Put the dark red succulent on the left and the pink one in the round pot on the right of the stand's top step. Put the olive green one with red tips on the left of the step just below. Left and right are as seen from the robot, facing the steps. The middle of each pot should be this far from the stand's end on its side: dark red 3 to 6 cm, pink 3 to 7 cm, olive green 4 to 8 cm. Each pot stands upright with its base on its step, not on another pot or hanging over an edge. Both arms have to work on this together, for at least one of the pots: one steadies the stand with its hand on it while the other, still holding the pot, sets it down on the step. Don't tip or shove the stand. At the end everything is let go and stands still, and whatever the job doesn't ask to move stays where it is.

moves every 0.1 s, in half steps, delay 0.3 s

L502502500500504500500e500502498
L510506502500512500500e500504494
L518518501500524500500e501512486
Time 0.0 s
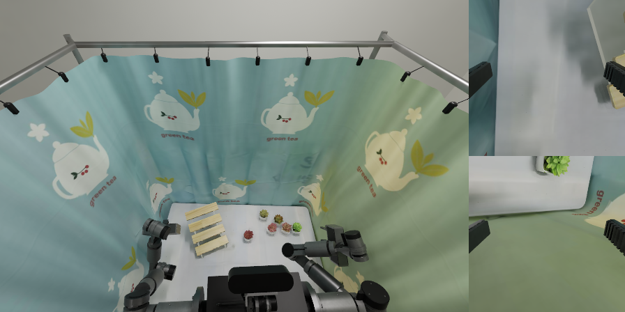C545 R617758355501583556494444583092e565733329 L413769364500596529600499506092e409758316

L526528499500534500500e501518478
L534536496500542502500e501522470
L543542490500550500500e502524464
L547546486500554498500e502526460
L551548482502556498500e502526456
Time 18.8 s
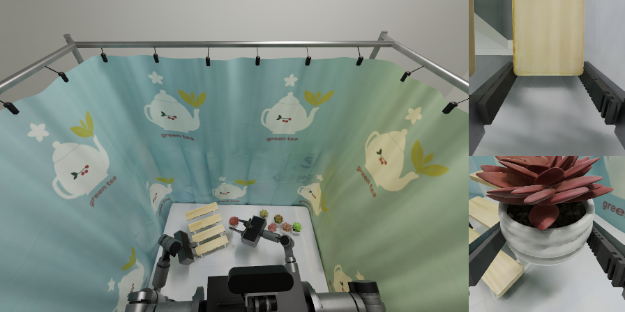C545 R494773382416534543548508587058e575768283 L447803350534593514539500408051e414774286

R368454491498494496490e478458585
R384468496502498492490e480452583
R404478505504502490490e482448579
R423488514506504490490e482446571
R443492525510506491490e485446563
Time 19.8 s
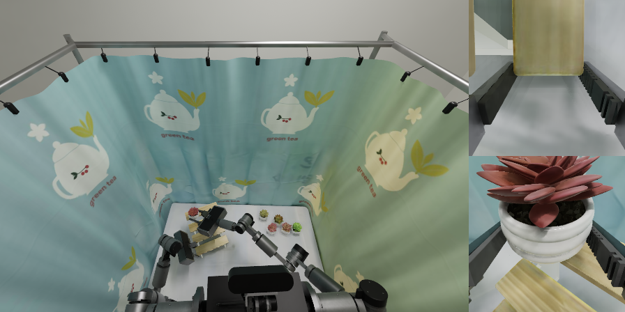C545 R442758387419539544549505587057e566747321 L447803350534593514539500408051e414774286

R498496508e498492506
hold
hold
hold
hold
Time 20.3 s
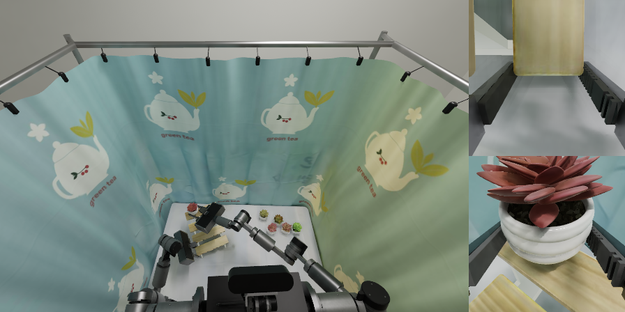C545 R440757393422539549553500585057e565741326 L447803350534593514539500408051e414774286

R498506498
R496512496
R496512496
R496510496
R498510496e491512480
R498510496e489512477
R496510494500500500490
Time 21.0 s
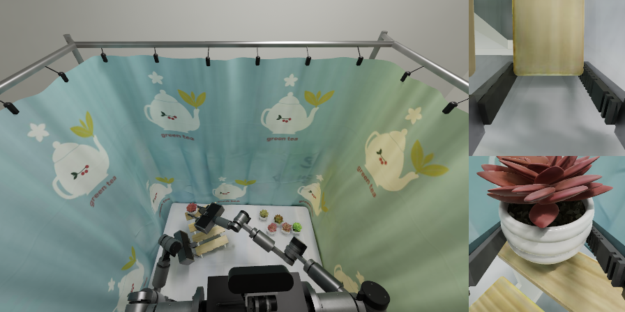C545 R439757393422538549553499585057e564741325 L447803350534593514539500408051e414774286

R496508496
R498504498
R500504500
R500506500
R500506500
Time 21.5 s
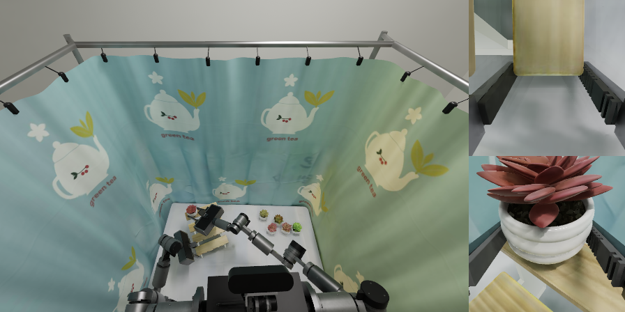C545 R439760392422539549553499585057e563742322 L447803350534593514539500408051e414774286

R500506500
R500506500e495506488
R500504500e495506486
R500504498
R500506500
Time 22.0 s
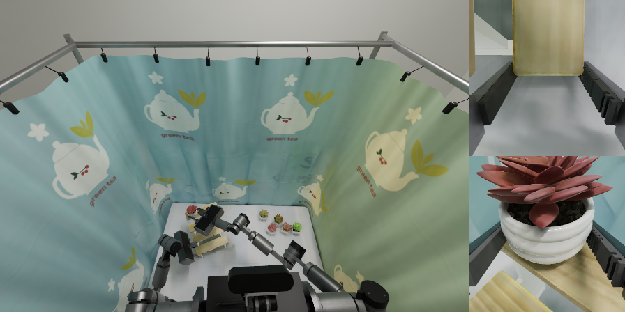C545 R439762391422539549552498585057e562743322 L447803350534593514539500408051e414774286

R500504500
R500504500
R500504500
R500506500
R500506500
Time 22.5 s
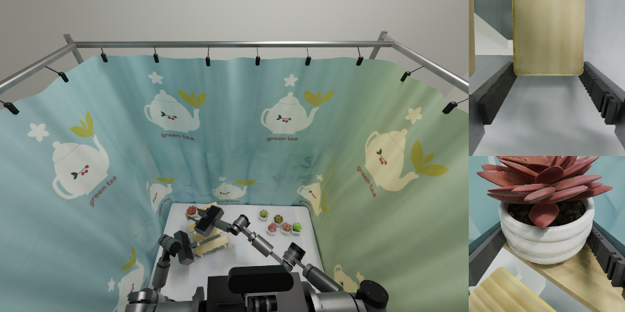C545 R439763392422539549553498585057e562744320 L447803350534593514539500408051e414774286

hold
hold
hold
hold
hold
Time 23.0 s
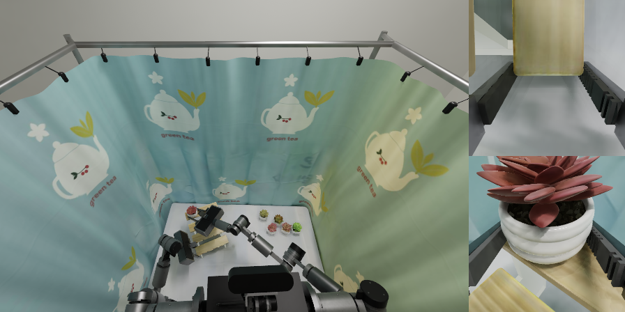C545 R439763392422538549553498585057e562744320 L447803350534593514539500408051e414774286

R500500500500500500520
R500500500500500500520
R500500500500500500513
hold
hold
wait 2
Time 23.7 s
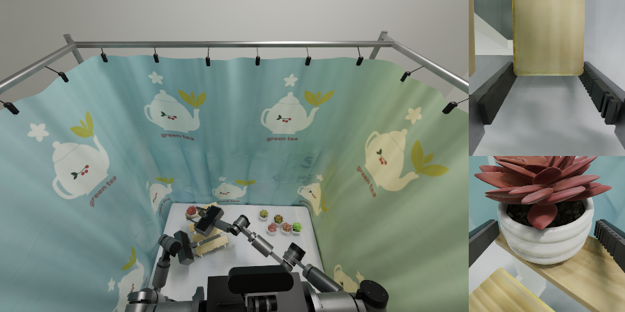C545 R439763392422538549553498585076e562744320 L447803350534593514539500408051e414774286

R508496494
R519490487
R521490485
R523492487
R523492487
R525492487
R525492487
R523490485
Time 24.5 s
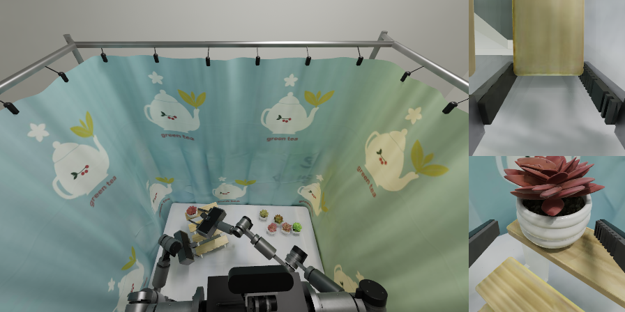C545 R443760387421538549552498585076e566749318 L447803350534593514539500408051e414774286

R514494491
R512490493
R512480493
R512476493
R514478493
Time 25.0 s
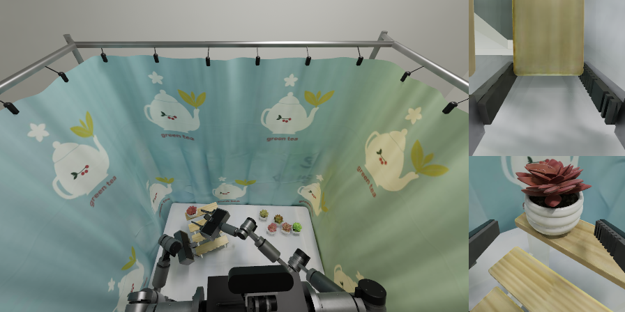C545 R447758384421538549552498585076e569753317 L447803350534593514539500408051e414774286

R514478493
R514478491
R514478491
R512478493
R508484494
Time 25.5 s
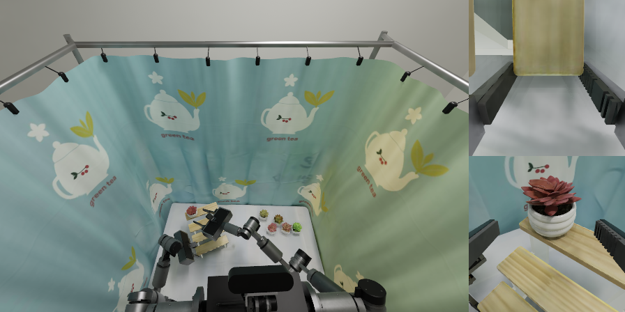C545 R451752382421538549552498585076e570753317 L447803350534593514539500408051e414774286

R508484494
R512480493
R514476493
R514476493
R512476493
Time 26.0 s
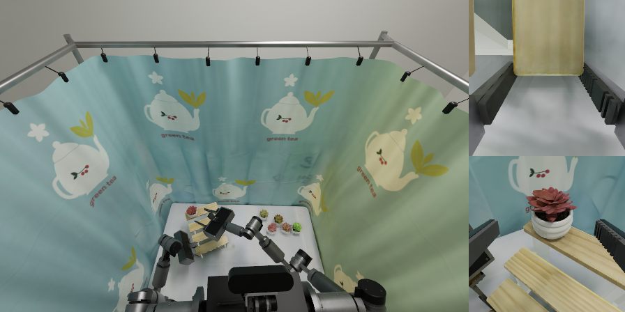C545 R454747380421538549552498585076e571754317 L447803350534593514539500408051e414774286

R512476491
R514478491
R514478493
R508484494
R504494498
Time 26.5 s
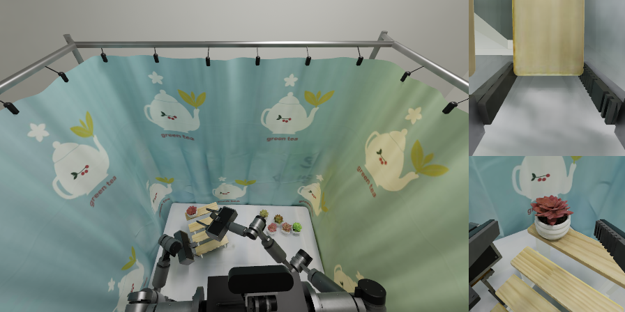C545 R458742377421539548552499585076e571754317 L447803350534593514539500408051e414774286

hold
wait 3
R502506502500502498500e500502498
R514528507496508496500e500504494
R529554513488518491500e502510490
R549580522485526485500e503512486
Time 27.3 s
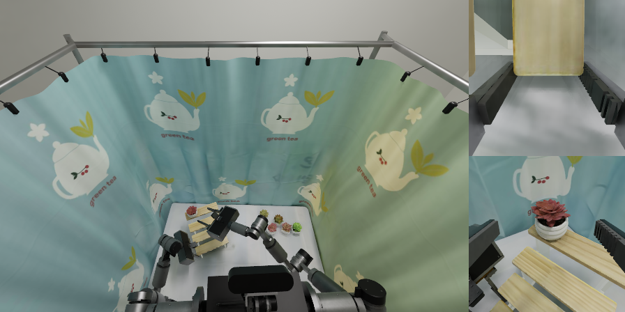C545 R460740377422539549553498585076e572754317 L447803350534593514539500408051e414774286

R567596525483532481500e505516482
R587606526481542481500e505518476
R605606527481550481500e507520474
R623602522483556481500e507522472
R637592517487562483500e510522468
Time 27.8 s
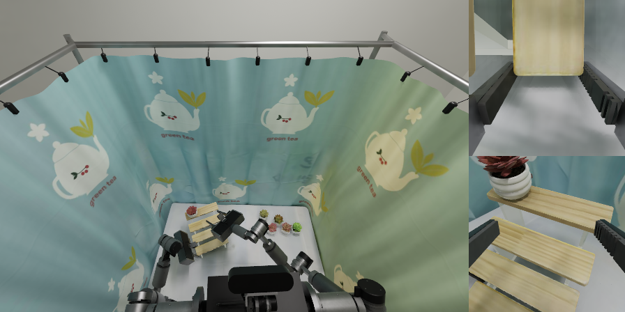C545 R475760384443555561574501567076e573757314 L447803350534593514539500408051e414774286

R648578509493566488500e510522466
R652560500498568490500e510522464
R651542487502568492500e508520466
R645526479508566494500e508518468
R634512473512562497500e508516468
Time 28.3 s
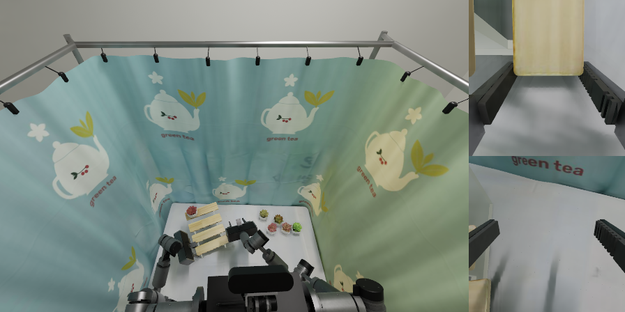C545 R507781388487566574598497521076e574762307 L447803350534593514539500408051e414774286

R618502466514556499500e505514472
R600496465516548501500e507512474
R580492468516538501500e505510478
R557492475512528501500e503506486
R533494486506516500500e500502492
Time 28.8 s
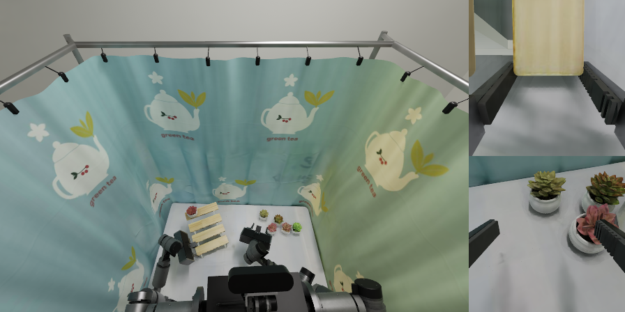C545 R545785380535558574591497459076e576766299 L447803350534593514539500408051e414774286

R510498495502506500500e500500498
hold
hold
hold
hold
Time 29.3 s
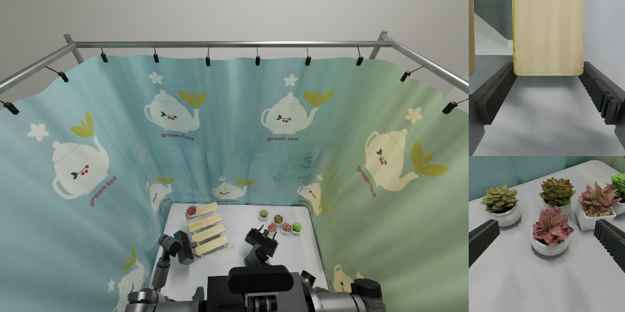C545 R553784377544554571585500447076e577768296 L447803350534593514539500408051e414774286

R502512502
R506524504
R506528504
R506528504
R506526504
R506524504
R504526504
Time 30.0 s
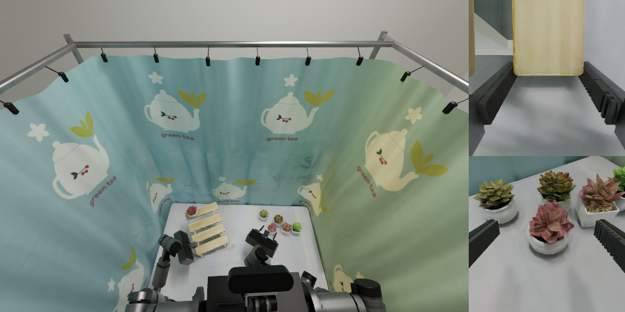C545 R554788377545554571585500447076e579769295 L447803350534593514539500408051e414774286

R504528504
R506528504
R506528504
R506528504
R506524504
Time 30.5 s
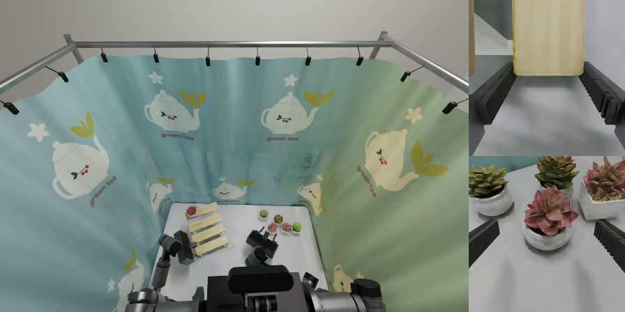C545 R555795379545554571585500447076e581770294 L447803350534593514539500408051e414774286

R508518508
R509514514
R509512514
R507510512
R507508512
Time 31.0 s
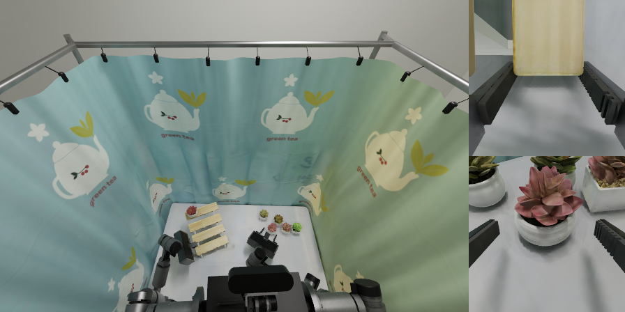C545 R557801380545554571585500447076e583771294 L447803350534593514539500408051e414774286

R507508512
R505506510
R506506508
R506506508
R506506508
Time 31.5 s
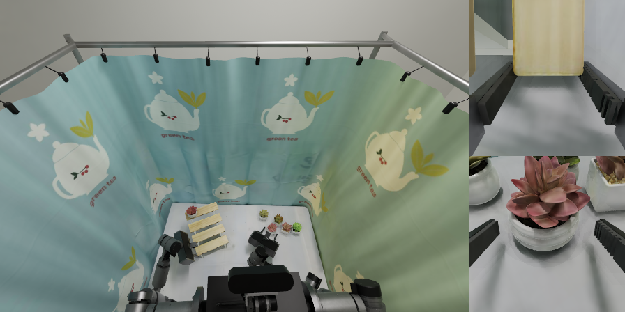C545 R559804383545554571585499447076e585771295 L447803350534593514539500408051e414774286

R504504506
R504504506
R504504506
R502504504
R502502504
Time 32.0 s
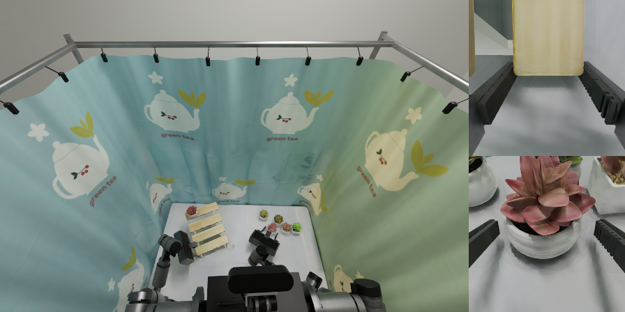C545 R560805384545554571585499447076e586771296 L447803350534593514539500408051e414774286

R502502504
R502502504
R502502504
R504502504
R504504504
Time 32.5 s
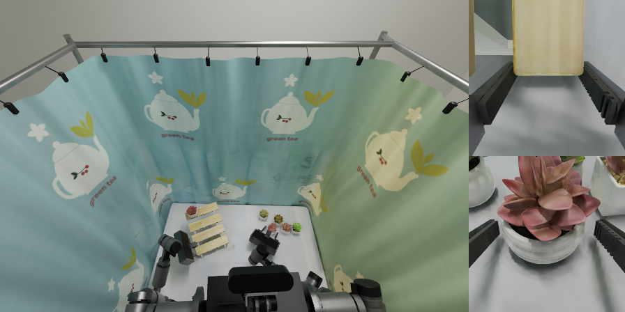C545 R560806386545554571585499447076e586771296 L447803350534593514539500408051e414774286

R502504504
R502502504
R502502504
R502502504
R502502504
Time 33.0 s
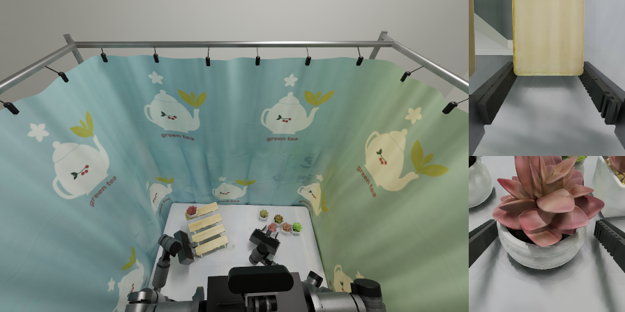C545 R561807387545554571585499447076e586771297 L447803350534593514539500408051e414774286

hold
hold
hold
hold
hold
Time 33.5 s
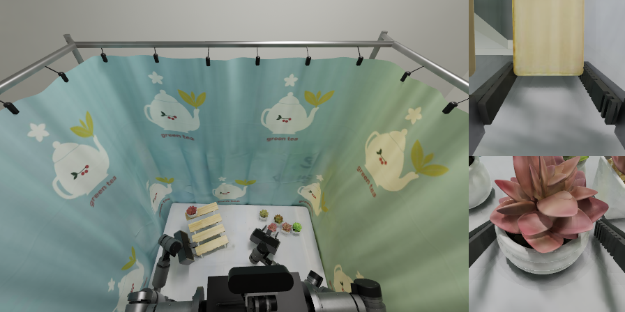C545 R561807387545554571585499447076e587771297 L447803350534593514539500408051e414774286

R500500500502500498472
R500500500502500498472
R500500500500500500481
R500500500500500500488
R500500500500500500488
R500500500500500500488
R500488500
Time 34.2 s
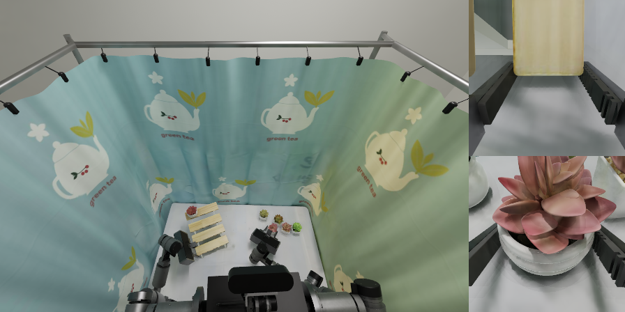C545 R562808387545554571585499447061e587771297 L447803350534593514539500408051e414774286

R500476498
R500472500
R500472500
R500472500
R500470500
R500470500
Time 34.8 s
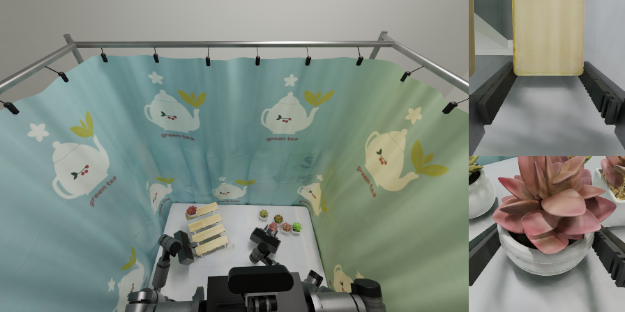C545 R562804387545554571585499447061e587771298 L447803350534593514539500408051e414774286

R500472500
R500480500
R498480504500496500490
R498474506500492500490
R498472506500490500490
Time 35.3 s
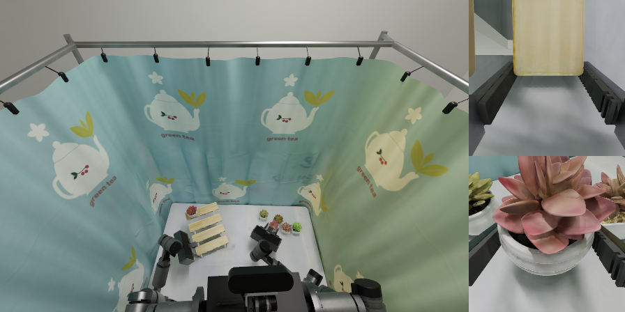C545 R562797387545554571585499447061e586770299 L447803350534593514539500408051e414774286

R498472506500490500490
R498472506500492500490
R498472506502492500490
R498472506502490500490
R500472506500490500490
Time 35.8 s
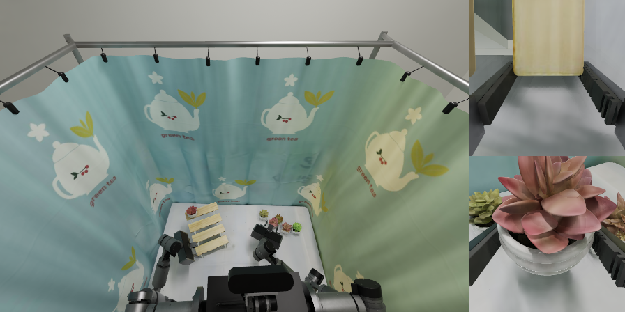C545 R560790388539554575589499454061e588770300 L447803350534593514539500408051e414774286

R500482506
R500492502
hold
hold
hold
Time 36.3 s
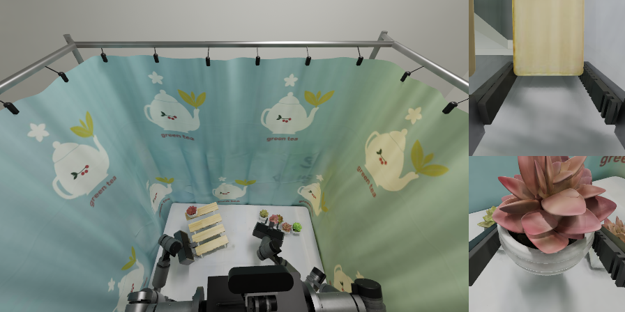C545 R560784390534554577592499460061e590770302 L447803350534593514539500408051e414774286

R486498509498494500490e496496506
R444492531494482500490e483486523
R393480557492466498490e464470544
R342464572492450500490e449454560
R304446572492438502490e439438567
R277424557494432502490e431424569
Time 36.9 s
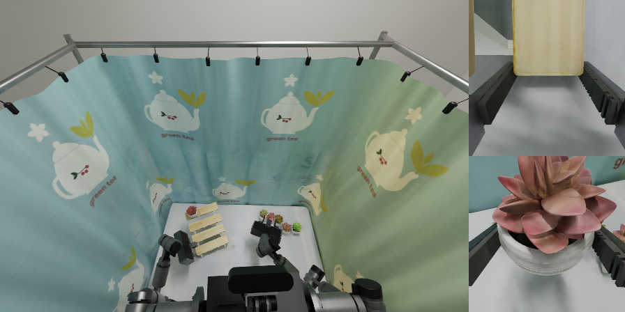C545 R552783394528556578595497469061e587768305 L447803350534593514539500408051e414774286

R264406532498428504490e429416561
R269392507504430506490e434414549
R291388484508436508490e440418537
R323398467508446508490e451426526
R370418466506460508490e461442516
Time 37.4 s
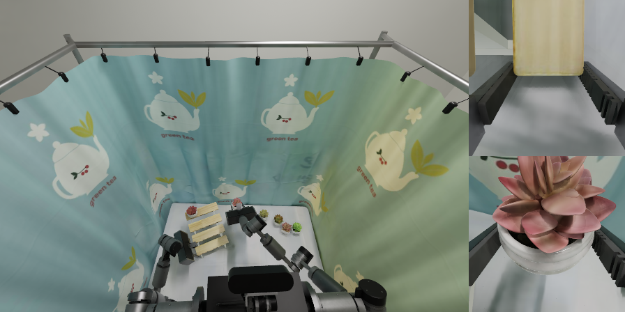C545 R498766408479560577596496528061e571751321 L447803350534593514539500408051e414774286

R423448476504478504490e478466507
R472480491502492502490e490486502
R494496498
hold
hold
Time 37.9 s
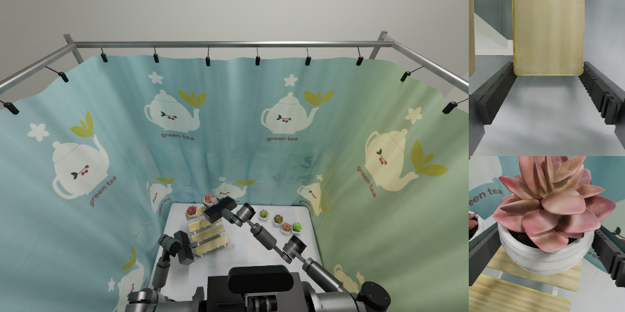C545 R464746402450555567579499561061e561736326 L447803350534593514539500408051e414774286

hold
R500510500
R500524500
R502530498
R502528498e497520480
R500524500e495518478
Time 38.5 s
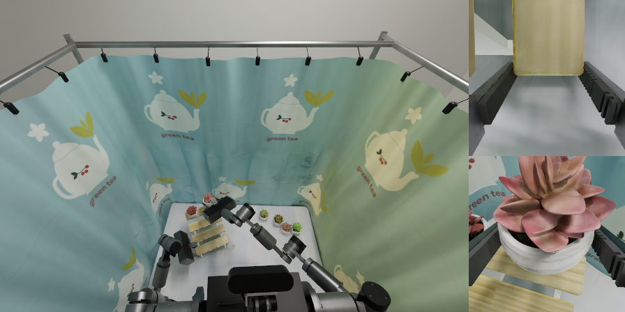C545 R463747402448554566579499562061e561737325 L447803350534593514539500408051e414774286

R502520500
R500516498
R500518500
R500518500
R502516500
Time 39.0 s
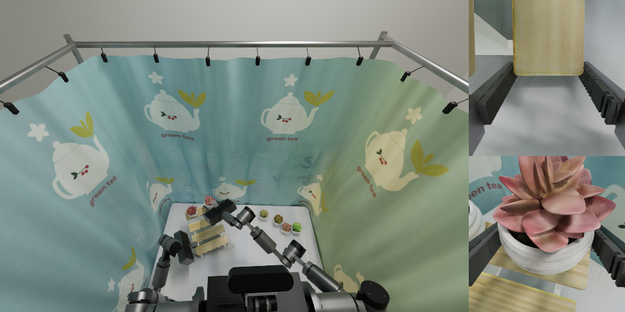C545 R463753402449554566579499562061e561741322 L447803350534593514539500408051e414774286

R502514500
R500512500e495508486
R500510500e495508486
R500512498
R500510500
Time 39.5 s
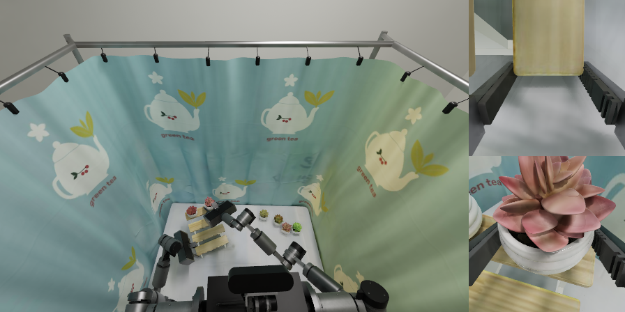C545 R463757402449554566579499562061e562742321 L447803350534593514539500408051e414774286

R500508500
R500506500
R500506500
R500506500
R500506500
